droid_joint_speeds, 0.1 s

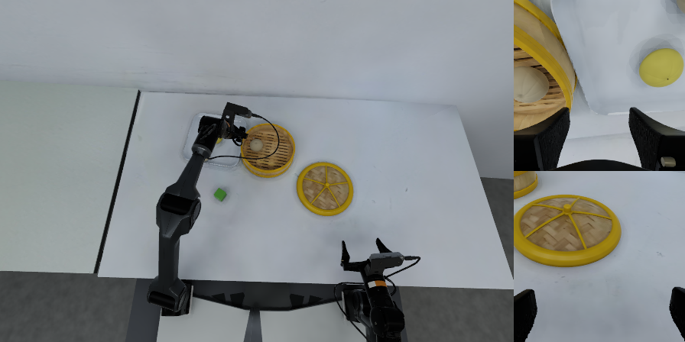R joints -4 -1 0 11 28 -18, 166 -286 103, 89 3 -46, 9 -99 11, 100. L joints -15 133 -124 -3 55 5, 565 144 94, 45 -16 -88, 31 95 -2, 63. Camera 55 38 947, 38 1 -92, 3 -100 0

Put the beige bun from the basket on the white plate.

[0.00, 0.00, 0.00, 0.00, 0.00, 0.00, 0.00, -0.61, 0.18, -0.32, 0.93, 0.31, -1.73, 0.36]
